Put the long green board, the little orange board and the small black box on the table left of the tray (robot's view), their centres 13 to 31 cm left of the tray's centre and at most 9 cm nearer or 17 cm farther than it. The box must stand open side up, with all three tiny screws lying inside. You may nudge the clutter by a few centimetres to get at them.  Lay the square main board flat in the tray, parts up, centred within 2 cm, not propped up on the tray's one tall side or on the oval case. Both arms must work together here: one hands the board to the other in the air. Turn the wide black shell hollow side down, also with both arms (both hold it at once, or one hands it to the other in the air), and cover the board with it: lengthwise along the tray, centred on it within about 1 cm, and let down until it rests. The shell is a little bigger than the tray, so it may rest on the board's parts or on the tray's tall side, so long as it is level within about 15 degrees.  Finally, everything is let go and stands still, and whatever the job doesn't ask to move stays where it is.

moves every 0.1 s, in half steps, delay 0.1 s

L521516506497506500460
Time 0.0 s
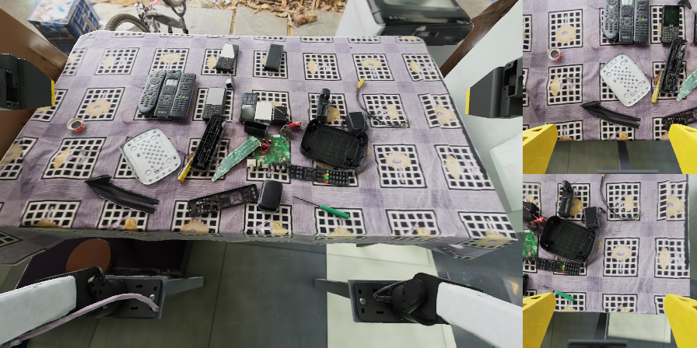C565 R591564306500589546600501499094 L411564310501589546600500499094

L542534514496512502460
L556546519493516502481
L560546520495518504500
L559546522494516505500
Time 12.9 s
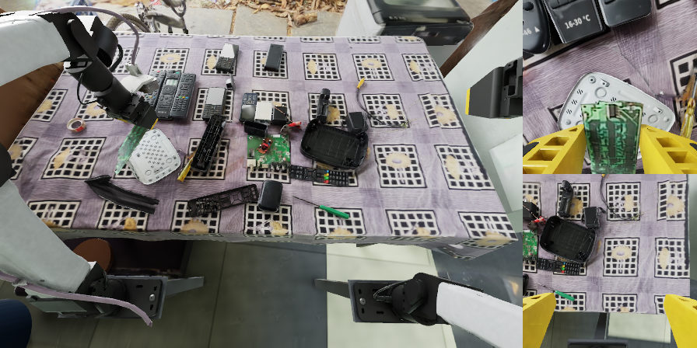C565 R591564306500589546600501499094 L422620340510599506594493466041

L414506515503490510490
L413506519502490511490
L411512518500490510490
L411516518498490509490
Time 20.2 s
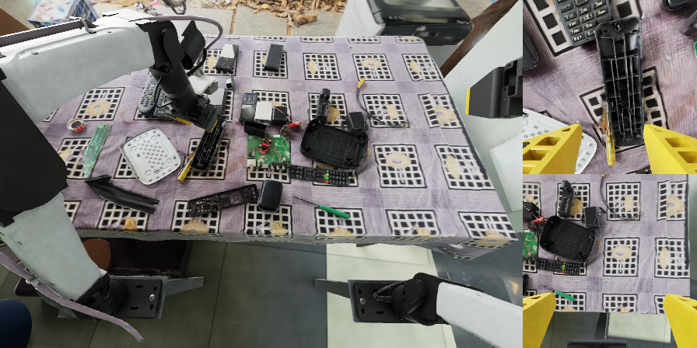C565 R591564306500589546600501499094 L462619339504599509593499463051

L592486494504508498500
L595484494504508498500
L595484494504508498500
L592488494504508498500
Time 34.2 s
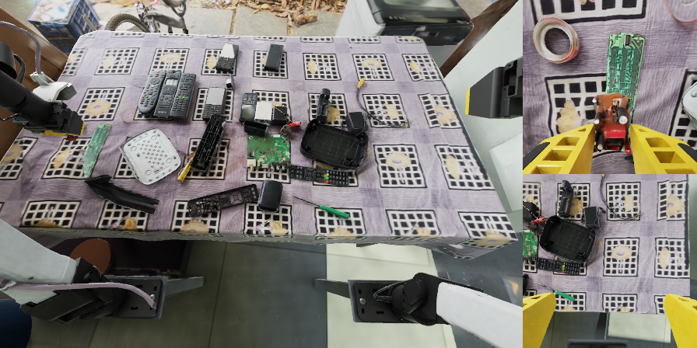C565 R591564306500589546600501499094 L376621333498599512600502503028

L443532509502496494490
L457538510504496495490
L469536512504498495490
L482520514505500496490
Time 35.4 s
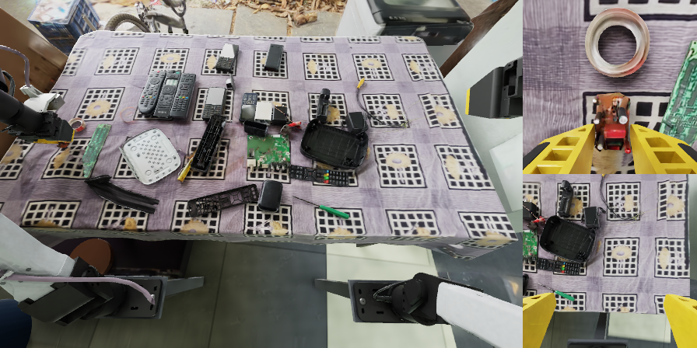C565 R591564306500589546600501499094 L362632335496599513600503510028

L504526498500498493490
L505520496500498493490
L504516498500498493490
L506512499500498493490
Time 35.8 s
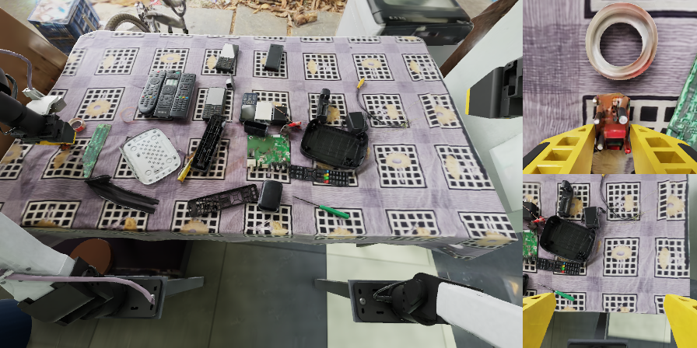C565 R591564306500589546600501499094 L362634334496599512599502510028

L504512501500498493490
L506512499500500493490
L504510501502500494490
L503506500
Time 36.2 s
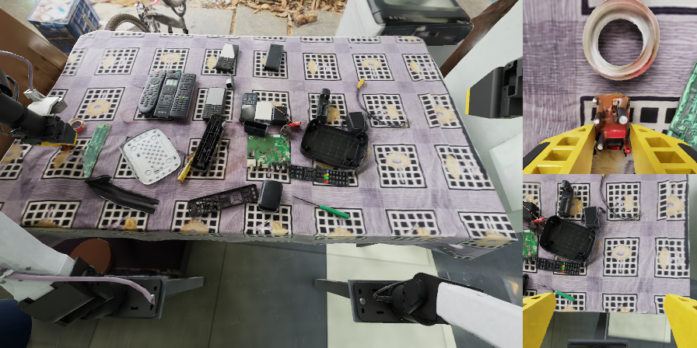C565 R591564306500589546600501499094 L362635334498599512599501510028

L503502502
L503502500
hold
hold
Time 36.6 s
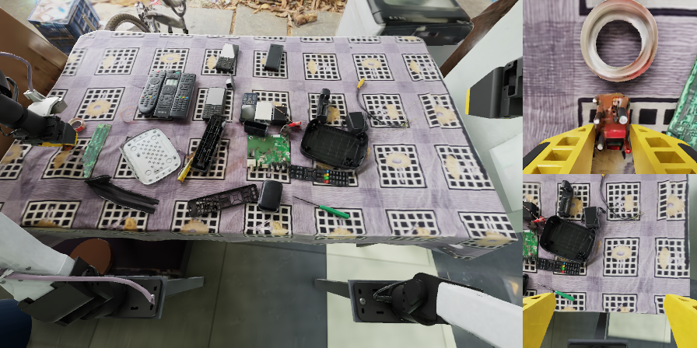C565 R591564306500589546600501499094 L362635334499599513599499510028

hold
L500500500500500500514
L500500500500500500511
L500500500500500500509
hold
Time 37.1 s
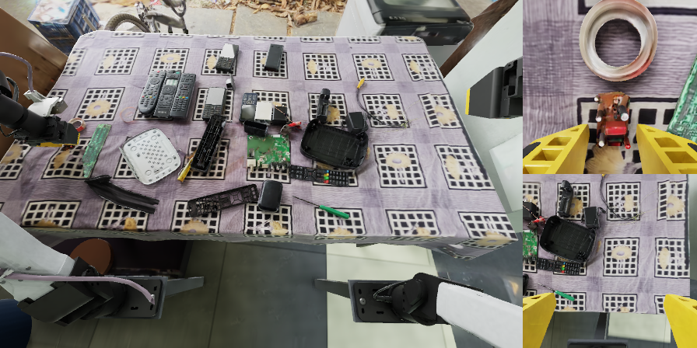C565 R591564306500589546600501499094 L363635334500599513599499510039

hold
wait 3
L500472500
L500442500
L516422505502508501500
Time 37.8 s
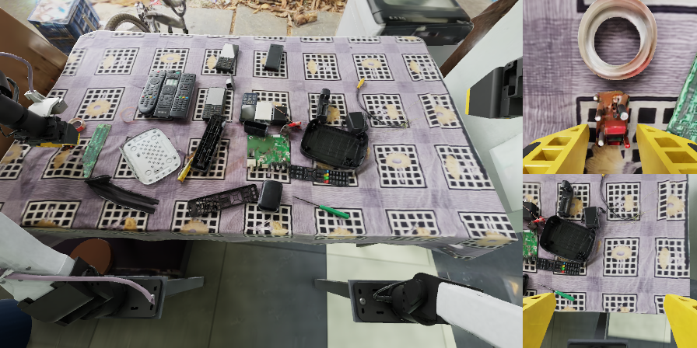C565 R591564306500589546600501499094 L363635333501599511599498510039

L527408518508518506500
L551414519510530510500
L570412523513538512500
L587424521513540512500
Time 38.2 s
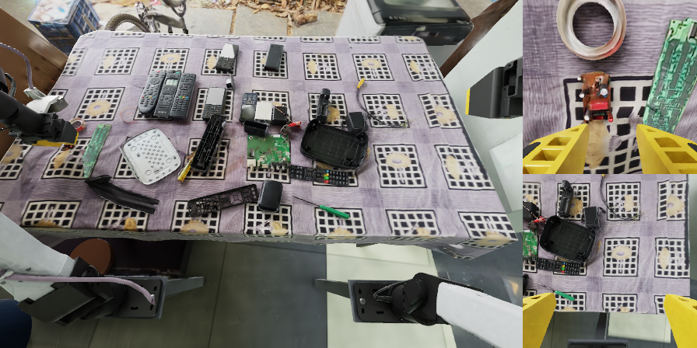C565 R591564306500589546600501499094 L368629332503600508600497505039

L590444510508536509500
L586460505507534508500
L585464504508534509500
L586462505508536509500
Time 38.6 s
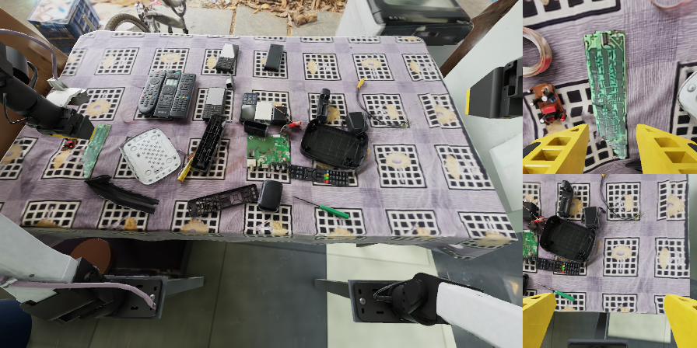C565 R591564306500589546600501499094 L383626333504600509599498487039

L586460505510538510500
L585462507510538510500
L585464504509536512500
L582464504509536512500
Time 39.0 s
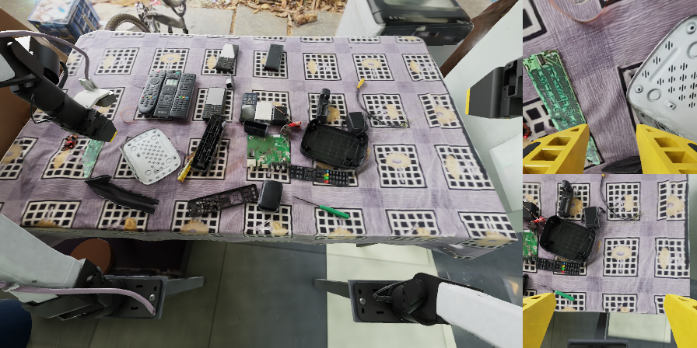C565 R591564306500589546600501499094 L398625333505600509595498469039

L580464503509536512500
L579464505510536510500
L580466503510536510500
L582466504510536510500
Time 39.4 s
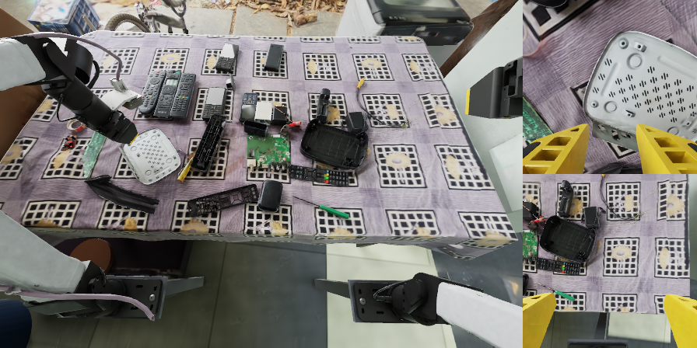C565 R591564306500589546600501499094 L412625333505600508588500453039

L582466504508534509500
L582470504510534510500
L580472503510534510500
L553472503510524507500
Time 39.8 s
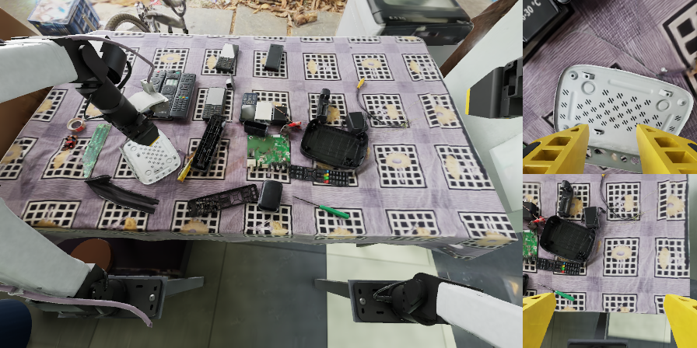C565 R591564306500589546600501499094 L427625333504600507579501438039

L545478504510522507500
L544484505510520507500
L548488503508522506500
L536488502506518505500
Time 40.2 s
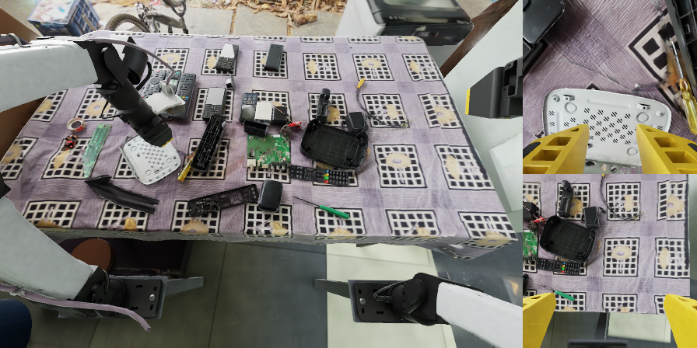C565 R591564306500589546600501499094 L435625334504600508572503430039

L524494501506514505500
L522498501505512506500
L526500499504514505500
L523502500504512505500
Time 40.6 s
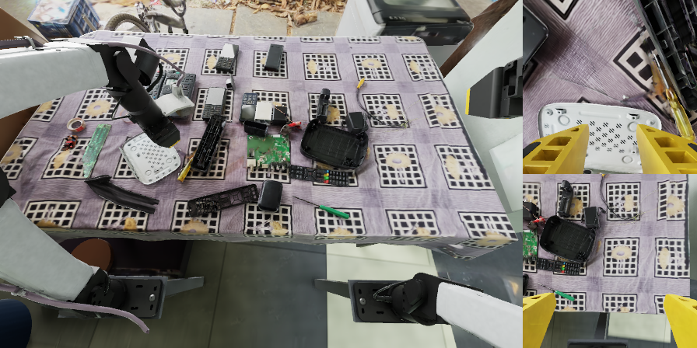C565 R591564306500589546600501499094 L440625334504599510568504427039

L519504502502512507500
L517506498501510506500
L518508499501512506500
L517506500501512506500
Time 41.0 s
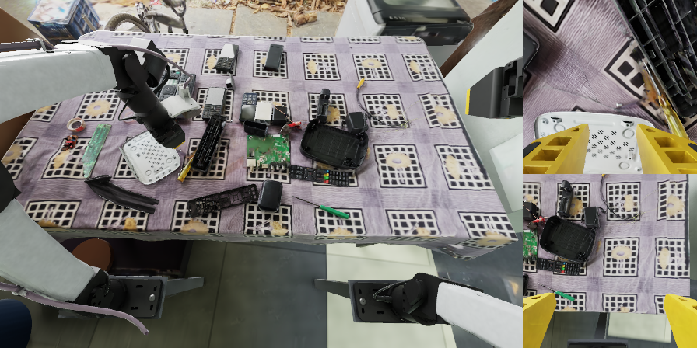C565 R591564306500589546600501499094 L443626334504599510566505425039

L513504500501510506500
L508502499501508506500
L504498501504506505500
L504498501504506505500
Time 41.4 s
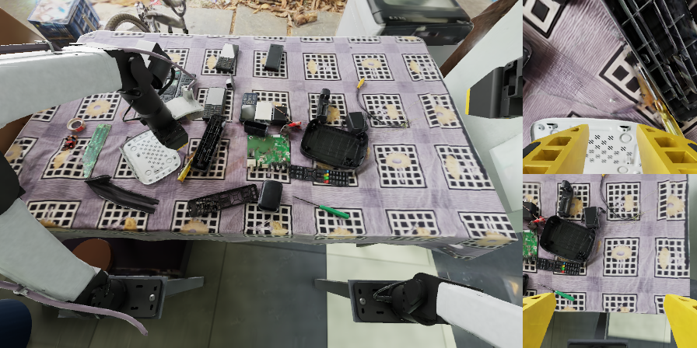C565 R591564306500589546600501499094 L444627334504599510564505423039

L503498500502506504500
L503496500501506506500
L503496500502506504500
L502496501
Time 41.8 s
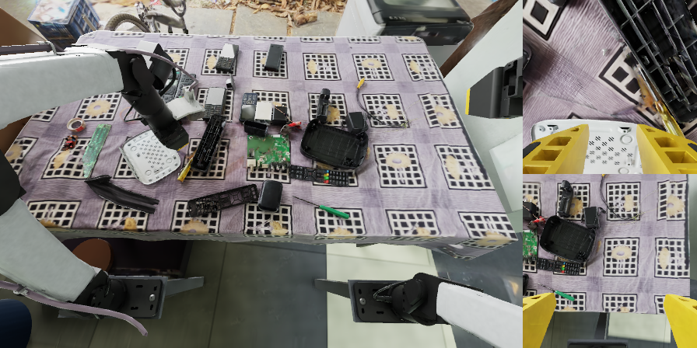C565 R591564306500589546600501499094 L445627334503599510563506422039

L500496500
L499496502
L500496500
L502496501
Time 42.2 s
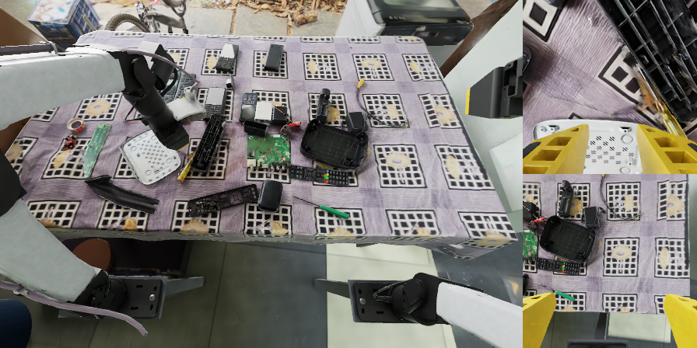C565 R591564306500589546600501499094 L445627334502599510561507421039

L502496501
L502496501
L502496501
L502496501
L500496500
L500496500
hold
L500496500
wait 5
L504488508501514498477
L506480515501530496477
L514476525504544495489
L521480538506552492500
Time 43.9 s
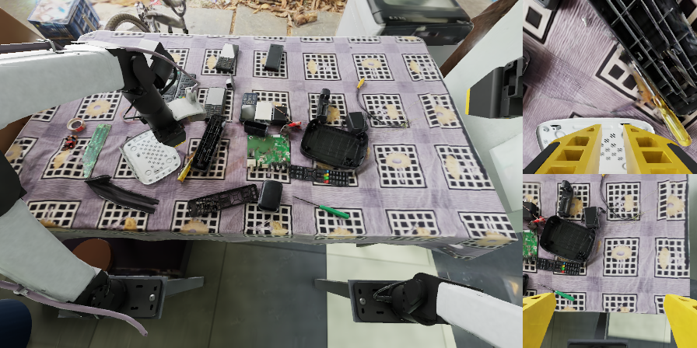C565 R591564306500589546600501499094 L445625334503599510555507417016

L527494540502556491500
L532508544499558492500
L533520545496558492500
L532524541496554492500
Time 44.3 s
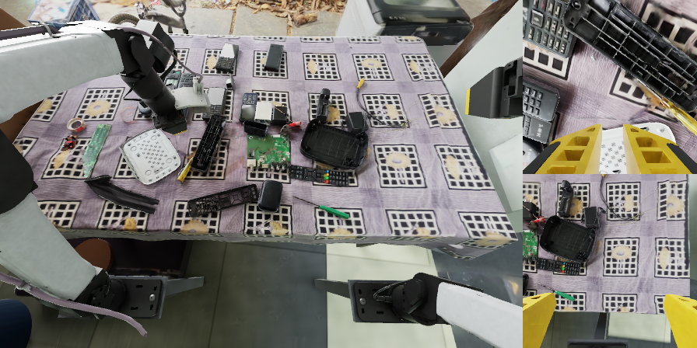C565 R591564306500589546600501499094 L449621340509599512531508405016

L524520531498542493500
L521522526499538492500
L519522524498538493500
L520524523496536492500
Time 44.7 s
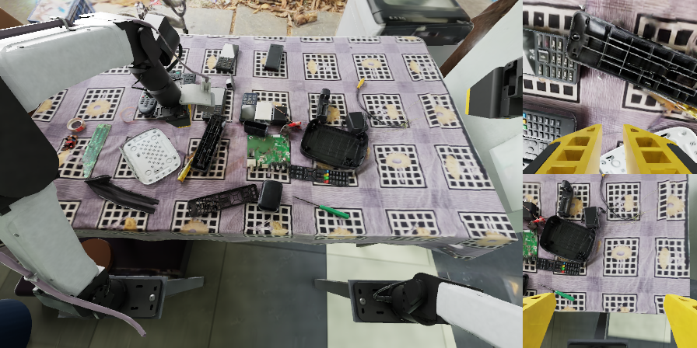C565 R591564306500589546600501499094 L452621345513599510510509401016

L514526515495526494500
L512528511495522494500
L510528513496522495500
L512530514496524495500
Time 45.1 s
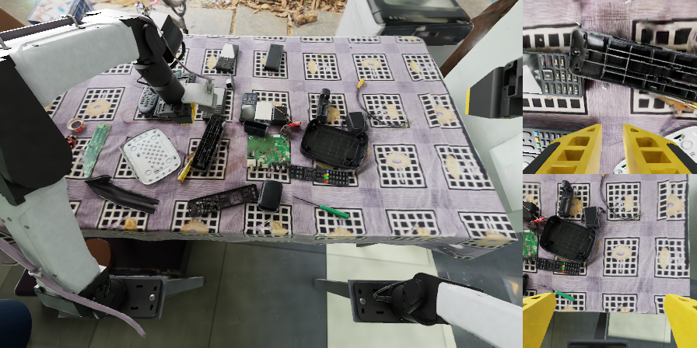C565 R591564306500589546600501499094 L454622347516598508497509400016

L512534514495526494500
L512532511495522494500
L507528508495516494500
L505524504495508494500
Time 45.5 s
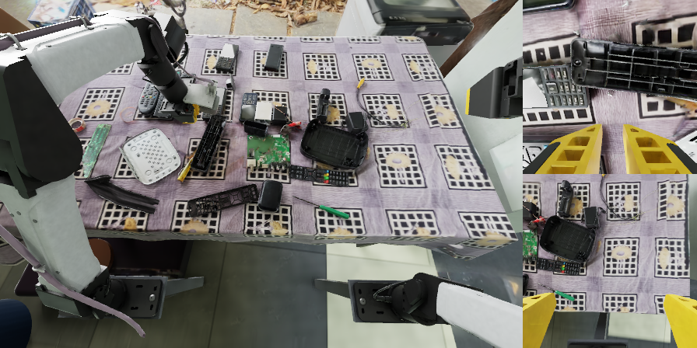C565 R591564306500589546600501499094 L456624349518598507486510402016

L504522505495504496500
L502522504495502496500
L500522503495502496500
L500520500495500496500
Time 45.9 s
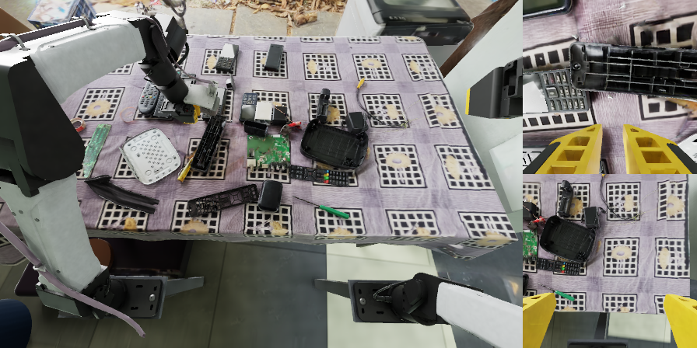C565 R591564306500589546600501499094 L456625349519598506483509402016

L499512502
L498504503
hold
hold
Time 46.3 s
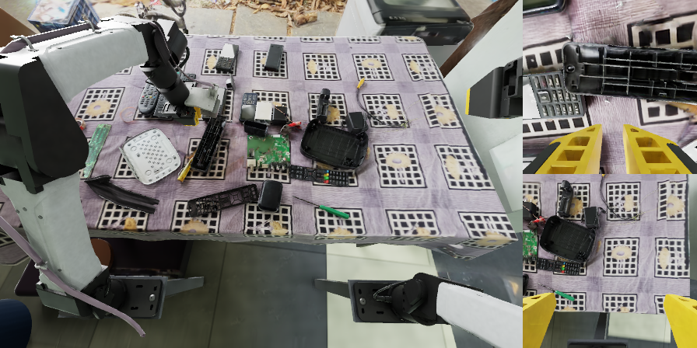C565 R591564306500589546600501499094 L456627349520598504483507402016

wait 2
L497518508495498504500
L494536511489498504500
L492548504489498504500
L492548497492498504500
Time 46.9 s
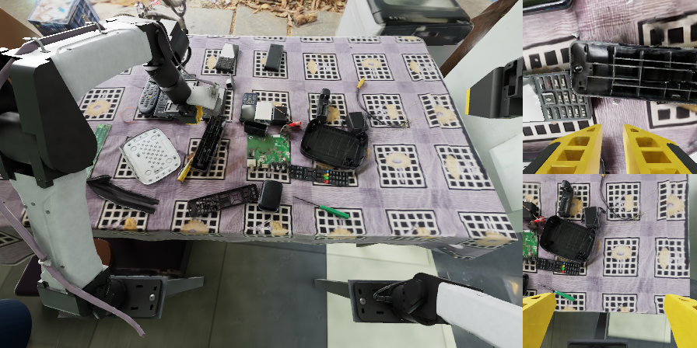C565 R591564306500589546600501499094 L456630351520598502483506402016

L494536495
L496534495
L496538489
L494542485492500504500
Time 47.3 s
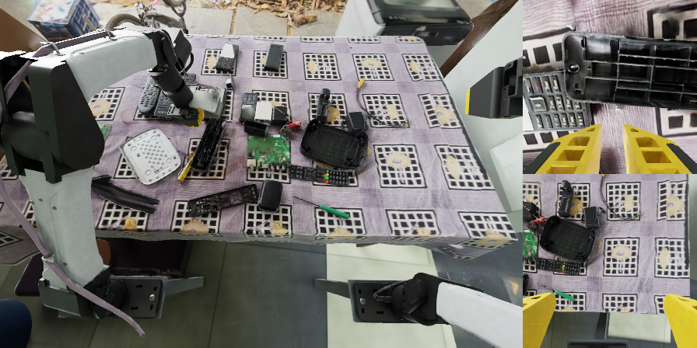C565 R591564306500589546600501499094 L456634353520598502484506402016

L500536487495500504500
L507528488495500504500
L507520488495500504500
L510518487495500504500
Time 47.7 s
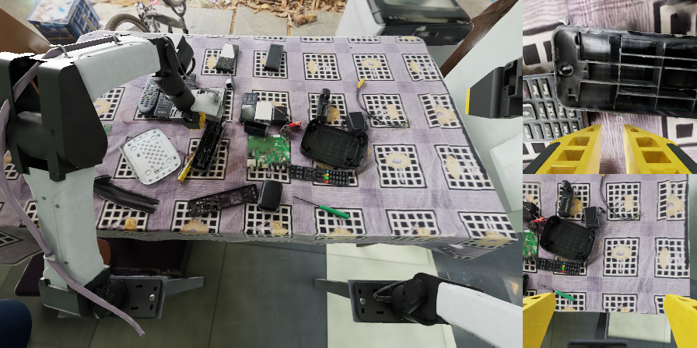C565 R591564306500589546600501499094 L456637353520598502484505401016

L513516490
L513512492
L513512492
L512514494
